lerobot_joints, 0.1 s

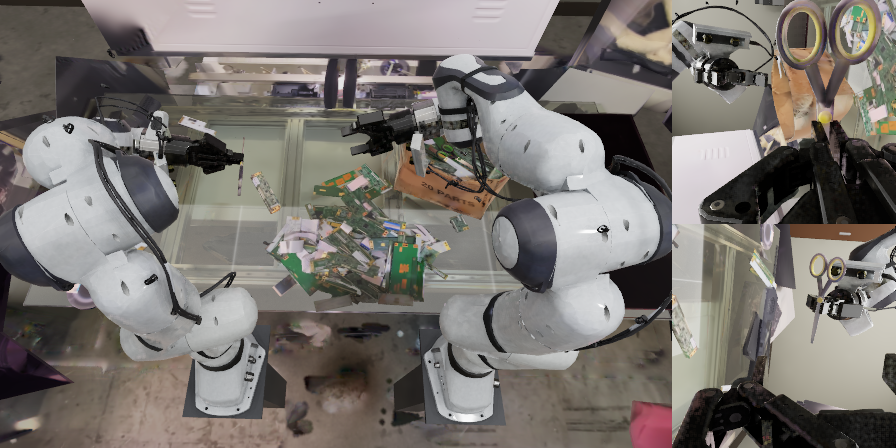R joints -13 -4 22 -133 79 102 -46, 441 11 352, -13 95 -29, -14 27 95, 88. L joints 15 -2 16 -137 -60 82 45, 414 276 314, 5 -97 -25, -7 25 -97, 9. Camera -179 24 1129, 46 1 -89, 2 -100 0
{"right_j1.pos": -12.7, "right_j2.pos": -4.3, "right_j3.pos": 22.2, "right_j4.pos": -133.5, "right_j5.pos": 78.9, "right_j6.pos": 101.8, "right_j7.pos": -46.2, "right_grip.pos": 100, "left_j1.pos": 15.1, "left_j2.pos": -1.8, "left_j3.pos": 15.9, "left_j4.pos": -136.7, "left_j5.pos": -59.7, "left_j6.pos": 82.0, "left_j7.pos": 44.9, "left_grip.pos": 11}

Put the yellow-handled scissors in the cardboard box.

{"right_j1.pos": -8.5, "right_j2.pos": -6.8, "right_j3.pos": 25.0, "right_j4.pos": -140.9, "right_j5.pos": 95.2, "right_j6.pos": 103.0, "right_j7.pos": -49.4, "right_grip.pos": 100, "left_j1.pos": 11.7, "left_j2.pos": 0.8, "left_j3.pos": 13.2, "left_j4.pos": -135.7, "left_j5.pos": -69.0, "left_j6.pos": 79.1, "left_j7.pos": 46.3, "left_grip.pos": 0}
